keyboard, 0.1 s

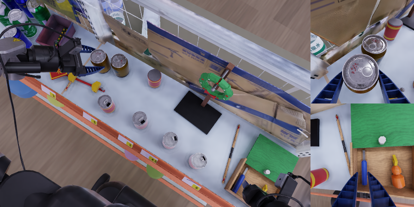R 301 775 -43, 0 90 43, 79 26 -55, 20. L -216 770 407, 81 53 25, 30 0 -95, 65. Camera 843, 0 96 29, 100 0 0

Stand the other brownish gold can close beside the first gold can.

R> x1 L> d1 f1 x10
